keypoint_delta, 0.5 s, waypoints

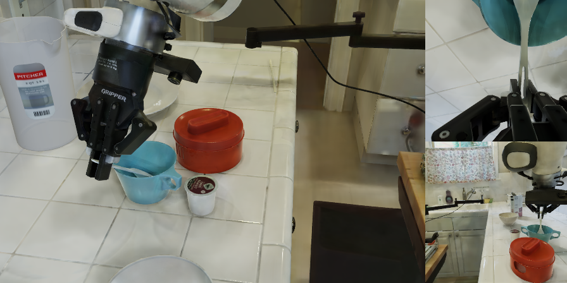R -154 382 515, -27 86 -43, 85 0 -52, 12. Camera 477, 0 55 84, 100 0 0

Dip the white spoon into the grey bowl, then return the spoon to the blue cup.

R508503501472500518525499483
